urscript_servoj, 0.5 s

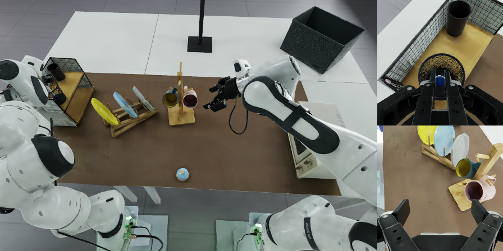R joints 35 -25 -4 -127 39 131 -62, 427 -36 388, 19 68 -71, 97 -26 1, 88. L joints 23 -4 8 -121 1 157 -1, 568 764 291, 54 35 -77, 55 -84 1, 15. Camera -99 23 1020, 53 2 -85, 4 -100 1
servoj([0.6071, -0.4313, -0.0620, -2.2112, 0.6750, 2.2839, -1.0741]) # right
rq_move(0) # right
servoj([0.4050, -0.0640, 0.1343, -2.1195, 0.0235, 2.7354, -0.0138]) # left
rq_move(213) # left

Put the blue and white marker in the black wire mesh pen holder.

rq_move(101) # left
